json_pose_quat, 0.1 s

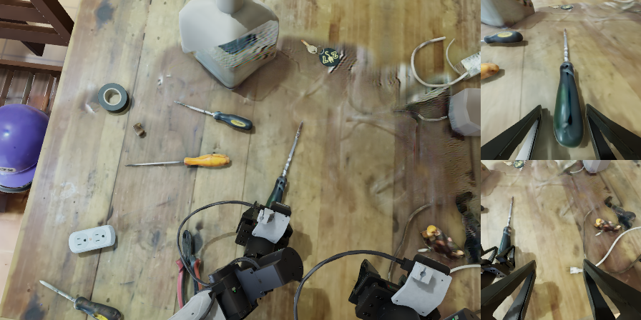R 337 -442 172, 58 -16 -80, -27 -96 0, 68. L 431 -249 14, 78 -17 -60, -22 -98 0, 64. Camera 385 -163 744, 21 -1 -98, 11 -99 4
{"right": {"position": [0.337, -0.442, 0.172], "rotation": [0.041, 0.940, -0.128, 0.315], "gripper": 0.068}, "left": {"position": [0.431, -0.249, 0.014], "rotation": [0.047, 0.888, -0.098, 0.446], "gripper": 0.064}}

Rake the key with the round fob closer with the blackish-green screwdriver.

{"right": {"position": [0.339, -0.436, 0.170], "rotation": [0.042, 0.938, -0.128, 0.320]}, "left": {"position": [0.432, -0.249, 0.030], "rotation": [0.050, 0.888, -0.097, 0.447], "gripper": 0.063}}
